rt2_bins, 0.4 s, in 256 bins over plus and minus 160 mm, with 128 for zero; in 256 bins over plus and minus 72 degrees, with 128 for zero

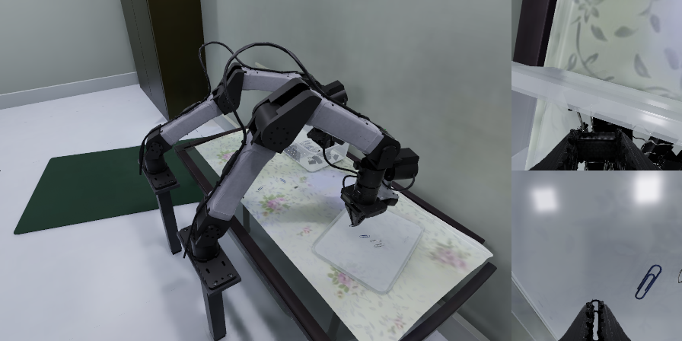R 377 -327 37, 1 3 -100, -11 -99 -3, 6. L 548 -30 52, 32 -22 -92, -93 -24 -27, 23. Camera -153 -679 631, 42 69 -59, 85 -52 0

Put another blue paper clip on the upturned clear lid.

0 128 128 128 128 129 128 255 128 128 129 128 128 128 255
